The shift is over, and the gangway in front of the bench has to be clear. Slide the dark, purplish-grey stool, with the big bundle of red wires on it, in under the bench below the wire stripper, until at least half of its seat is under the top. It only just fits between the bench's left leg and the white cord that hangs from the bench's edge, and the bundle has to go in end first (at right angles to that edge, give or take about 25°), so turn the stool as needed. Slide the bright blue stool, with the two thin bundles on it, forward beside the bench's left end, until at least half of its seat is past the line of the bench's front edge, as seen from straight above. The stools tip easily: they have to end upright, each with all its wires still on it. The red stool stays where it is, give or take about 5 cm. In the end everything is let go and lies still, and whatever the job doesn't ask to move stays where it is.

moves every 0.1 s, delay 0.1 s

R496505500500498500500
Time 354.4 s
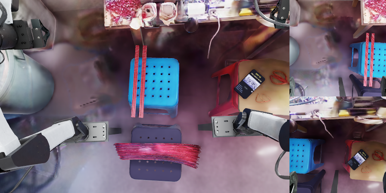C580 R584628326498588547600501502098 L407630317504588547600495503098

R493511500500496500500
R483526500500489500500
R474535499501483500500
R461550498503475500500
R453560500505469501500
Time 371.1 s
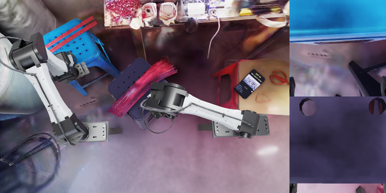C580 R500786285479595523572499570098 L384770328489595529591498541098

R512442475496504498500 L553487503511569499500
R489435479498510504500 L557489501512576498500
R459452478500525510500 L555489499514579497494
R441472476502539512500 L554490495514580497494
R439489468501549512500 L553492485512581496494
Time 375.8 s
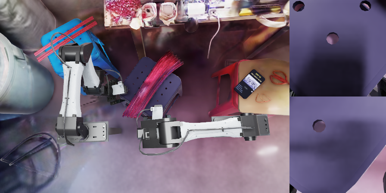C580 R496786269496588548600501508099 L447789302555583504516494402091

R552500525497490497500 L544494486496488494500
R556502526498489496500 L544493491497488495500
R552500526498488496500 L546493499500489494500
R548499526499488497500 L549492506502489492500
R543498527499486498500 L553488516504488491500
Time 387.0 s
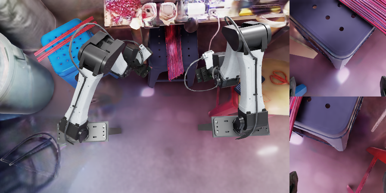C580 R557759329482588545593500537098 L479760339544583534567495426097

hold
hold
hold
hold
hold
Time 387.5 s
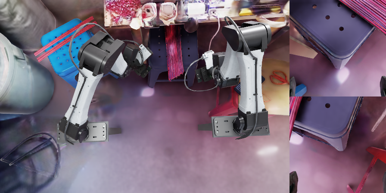C580 R557759329482588545593500536098 L479760339544583534567495426097

hold
hold
hold
hold
hold
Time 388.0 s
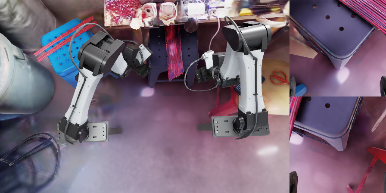C580 R557759329482588545593500536098 L479760339544583534567495426097

hold
hold
hold
hold
hold
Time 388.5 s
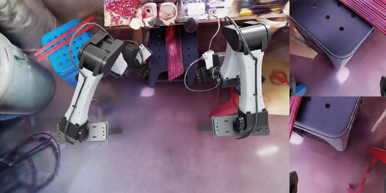C580 R557759329482588545593500536098 L479760339544583534567495426097

done
